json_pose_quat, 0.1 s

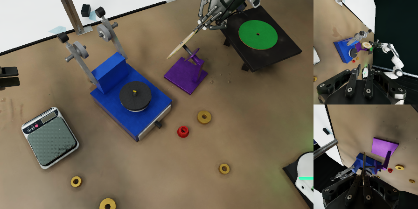R 585 -357 218, -2 78 -62, -79 -39 -47, 5. L 496 179 395, 1 -91 -42, 1 -42 91, 30. Camera 136 4 788, 39 -18 -90, -42 -91 0
{"right": {"position": [0.585, -0.357, 0.218], "rotation": [0.385, -0.810, 0.396, 0.198], "gripper": 0.005}, "left": {"position": [0.496, 0.179, 0.395], "rotation": [0.539, 0.843, 0.005, 0.002], "gripper": 0.030}}

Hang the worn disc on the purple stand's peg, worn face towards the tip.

{"right": {"position": [0.580, -0.360, 0.215], "rotation": [0.387, -0.809, 0.396, 0.197], "gripper": 0.000}, "left": {"position": [0.496, 0.179, 0.396]}}
